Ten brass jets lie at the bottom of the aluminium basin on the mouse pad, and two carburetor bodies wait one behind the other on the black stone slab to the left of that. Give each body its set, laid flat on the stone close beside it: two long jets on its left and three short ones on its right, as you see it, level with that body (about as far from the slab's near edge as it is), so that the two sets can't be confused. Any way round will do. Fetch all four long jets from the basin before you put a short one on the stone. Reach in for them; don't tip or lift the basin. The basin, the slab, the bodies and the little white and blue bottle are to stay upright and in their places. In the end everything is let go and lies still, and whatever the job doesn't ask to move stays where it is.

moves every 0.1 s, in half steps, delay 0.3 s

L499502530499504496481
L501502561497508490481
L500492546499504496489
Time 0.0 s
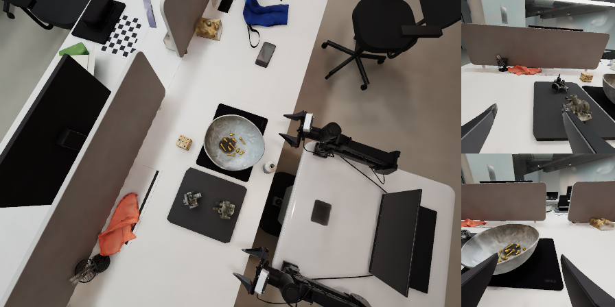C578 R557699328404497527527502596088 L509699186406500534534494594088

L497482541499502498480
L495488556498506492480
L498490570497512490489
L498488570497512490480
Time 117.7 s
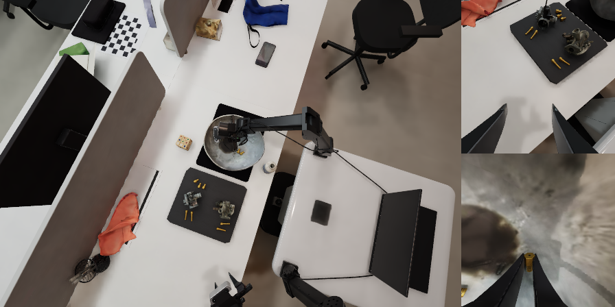C578 R503740328480595523492475597013 L495703171460575553581502559060

R499504498
hold
R500480494
R501456491498498501490
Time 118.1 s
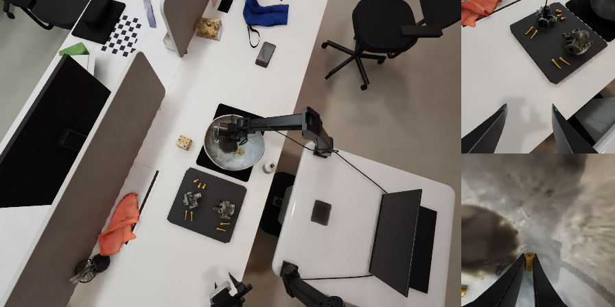C578 R503740328480595523492475597013 L495703171460575553581502559060

R502420480498490501490
R500394466495480504490
R497384451494472506490
R499390444491468505490
R499410427490464503490
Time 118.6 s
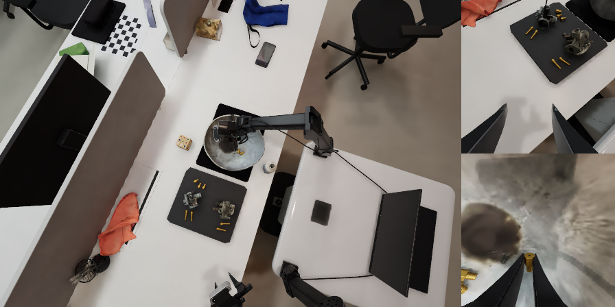C578 R503732327480596520489477597013 L495703171460575553581502559060

R499426412490462503490
R497454406490462501490
R494474411490466501490
R497490432492474501490
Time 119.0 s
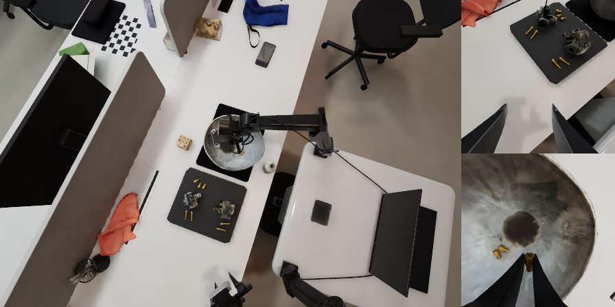C578 R501714316474596511470482594013 L495703171460575553581502559060

R495492432492474501490
R493490427492472502490
R495492432492474502490
R496492430492472501490
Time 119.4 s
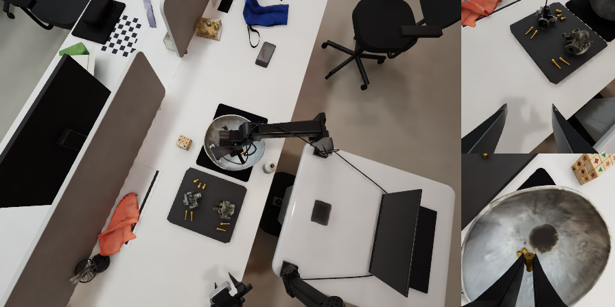C578 R499711300472596499452487587013 L495703171460575553581502559060

R493490427490472501490
R494492430492474501490
R497494427492474501490
R495496428492474501490
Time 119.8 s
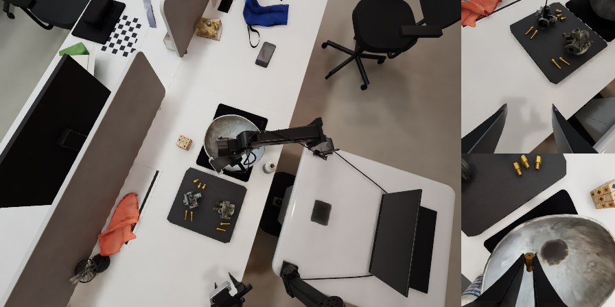C578 R497711288473596490439490578013 L495703171460575553581502559060

R497496427491474499490
R498510429491474499490
R499526433491474499490
R498530435491474499490
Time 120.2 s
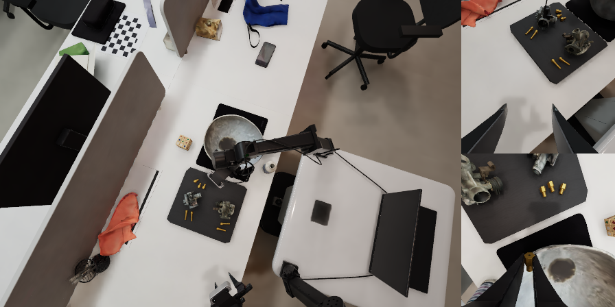C578 R495711274475595481427494568013 L495703171460575553581502559060

R494538443492476501490
R494546449492476501490
R492552456492478501490
R494548462492482501490
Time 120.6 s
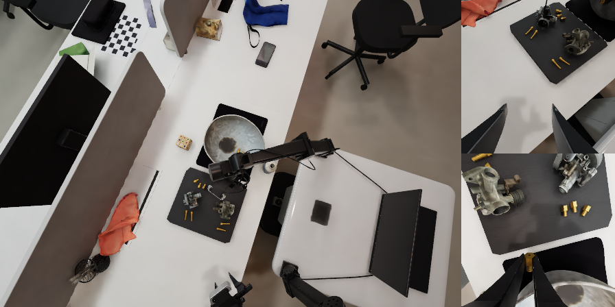C578 R495718263481594473417499556013 L495703171460575553581502559060

R494538468494486500490
R495528472494490502490
R496522476494492502490
R496508480494494502490
